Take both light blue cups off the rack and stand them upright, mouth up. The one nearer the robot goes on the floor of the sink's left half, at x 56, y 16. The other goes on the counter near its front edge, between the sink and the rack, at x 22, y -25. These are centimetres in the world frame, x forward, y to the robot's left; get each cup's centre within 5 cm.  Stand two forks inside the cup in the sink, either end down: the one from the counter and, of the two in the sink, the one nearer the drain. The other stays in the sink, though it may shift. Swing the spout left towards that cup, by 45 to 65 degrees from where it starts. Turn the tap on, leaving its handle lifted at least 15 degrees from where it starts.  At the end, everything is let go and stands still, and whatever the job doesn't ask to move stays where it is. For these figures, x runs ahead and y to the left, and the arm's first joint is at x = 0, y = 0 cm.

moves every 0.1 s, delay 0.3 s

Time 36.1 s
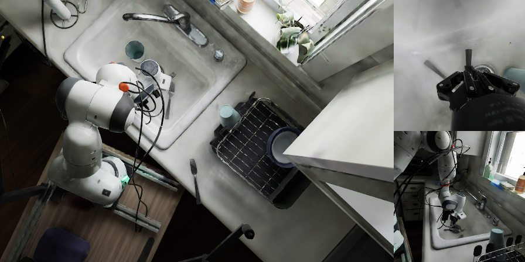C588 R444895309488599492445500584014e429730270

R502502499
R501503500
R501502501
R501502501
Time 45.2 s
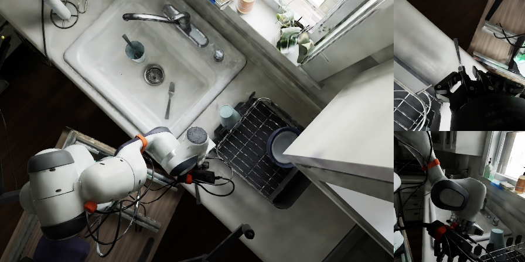C588 R495843210497591458400496498028e416701212

R509507492500493499500
R507503495500495500500
R506501496500495500500
R506500495499496500500
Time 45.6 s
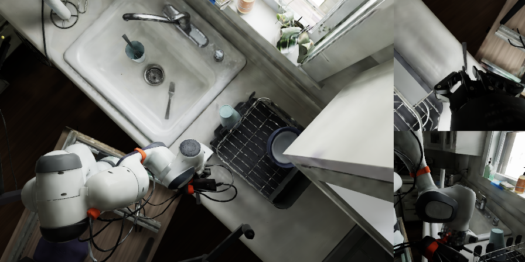C588 R498847205504591460401499489028e418701211

R506500495499496499500
R506500495499497499500
R504500497
R502500498
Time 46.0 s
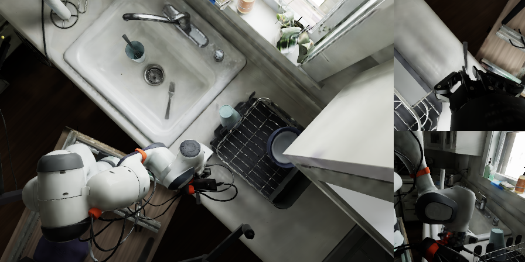C588 R499847204505591460401499487028e418701211

hold
hold
hold
hold
